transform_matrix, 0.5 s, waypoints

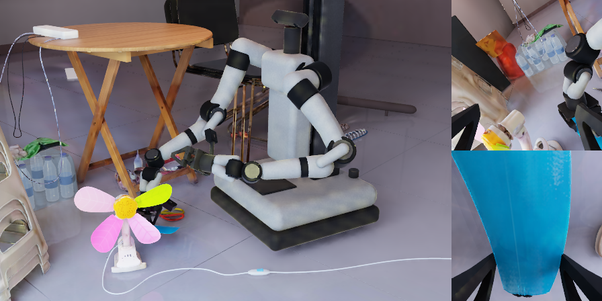R 552 -132 55, 9 13 -99, 74 66 15, 60. L 487 52 371, 47 -88 -6, -76 -37 -53, 89. Base. Camera 1145 1571 1001, -45 -83 -34, -88 48 0
right matrix: -0.671 0.736 0.087 0.552 0.740 0.660 0.129 -0.132 0.038 0.151 -0.988 0.055; gripper: 0.060
left matrix: -0.441 -0.762 0.474 0.487 -0.299 -0.373 -0.878 0.052 0.846 -0.529 -0.063 0.371; gripper: 0.089
base: 0.000 0.000 0.000

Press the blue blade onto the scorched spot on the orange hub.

right matrix: -0.632 0.764 0.130 0.580 0.763 0.586 0.273 -0.130 0.132 0.272 -0.953 0.108; gripper: 0.020
left matrix: -0.442 -0.762 0.473 0.487 -0.298 -0.372 -0.879 0.052 0.846 -0.529 -0.062 0.371
